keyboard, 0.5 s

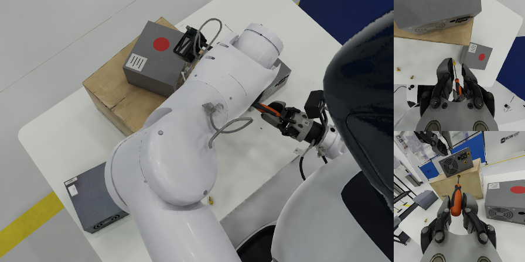R 184 904 399, -88 -6 48, 43 36 83, 24. L 56 809 466, -16 89 43, 57 -27 77, 18. Camera 1082, 0 93 36, 100 0 0

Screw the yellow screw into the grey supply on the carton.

R> a37 r39 w47 i16 q4 l11 x24 L> a43 r4 w32 q1 j3 x18
